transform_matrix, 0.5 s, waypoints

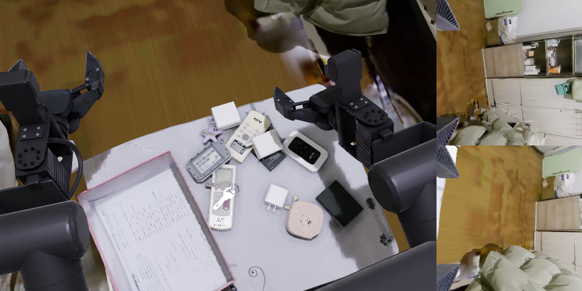R 483 -214 138, 80 14 -58, 16 -99 -1, 108. L 588 213 268, 95 -15 -28, -16 -99 1, 108. Camera 159 55 905, 29 -9 -95, -29 -96 0
right matrix: 0.578 0.156 0.801 0.483 0.079 -0.988 0.136 -0.214 0.812 -0.015 -0.583 0.138; gripper: 0.108
left matrix: 0.278 -0.157 0.948 0.588 -0.038 -0.988 -0.153 0.213 0.960 0.007 -0.280 0.268; gripper: 0.108

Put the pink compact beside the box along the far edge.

right matrix: 0.676 -0.058 0.734 0.432 -0.097 -0.995 0.010 -0.200 0.730 -0.078 -0.679 0.124; gripper: 0.098
